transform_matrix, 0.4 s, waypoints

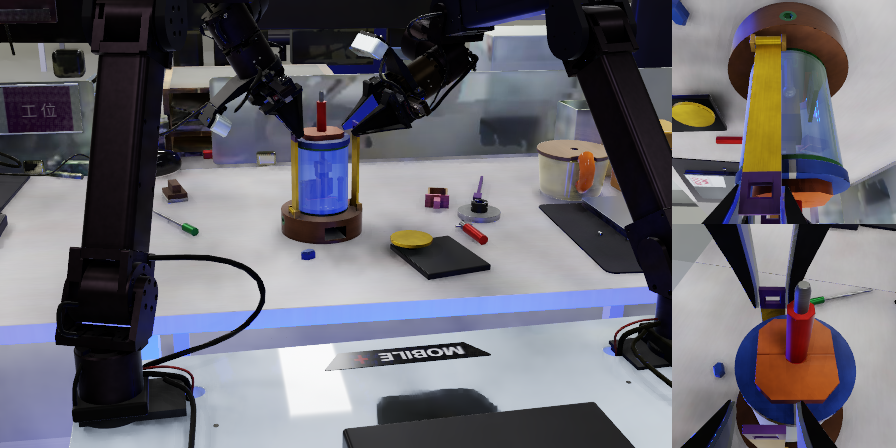R 404 -26 156, -14 86 -50, 99 16 0, 33. L 390 61 162, 9 -50 -86, 99 16 1, 20. Camera -726 238 437, 92 -19 -35, -20 -98 1
right matrix: -0.080 0.986 -0.144 0.404 0.491 0.165 0.855 -0.026 0.867 -0.002 -0.498 0.156; gripper: 0.033
left matrix: -0.133 0.987 0.089 0.390 0.851 0.160 -0.500 0.061 -0.507 0.009 -0.862 0.162; gripper: 0.020

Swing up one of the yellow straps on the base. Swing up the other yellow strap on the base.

right matrix: -0.084 0.987 -0.137 0.404 0.491 0.161 0.856 -0.028 0.867 0.004 -0.498 0.159; gripper: 0.034
left gripper: 0.018
